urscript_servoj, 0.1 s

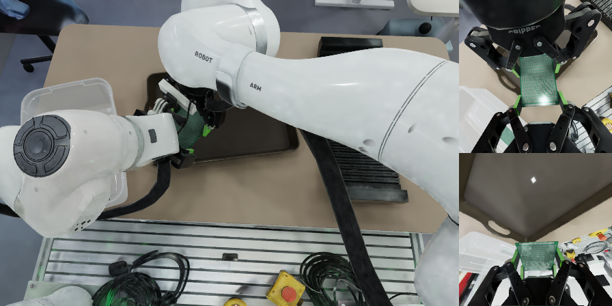R joints 33 31 11 -81 16 105 71, 443 108 127, -33 19 -93, -50 -86 0, 79. L joints -27 -26 -9 -158 -2 160 -3, 390 137 134, 39 -23 -89, -50 -86 0, 83. Camera 154 4 741, 34 1 -94, 6 -100 0
servoj([0.5774, 0.5370, 0.1986, -1.4174, 0.2820, 1.8319, 1.2379]) # right
rq_move(12) # right
servoj([-0.4739, -0.4473, -0.1591, -2.7569, -0.0266, 2.7840, -0.0522]) # left
rq_move(0) # left

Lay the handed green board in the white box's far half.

servoj([0.5765, 0.5371, 0.1996, -1.4176, 0.2810, 1.8316, 1.2380]) # right
rq_move(136) # right
servoj([-0.4727, -0.4473, -0.1599, -2.7563, -0.0264, 2.7841, -0.0526]) # left
rq_move(122) # left
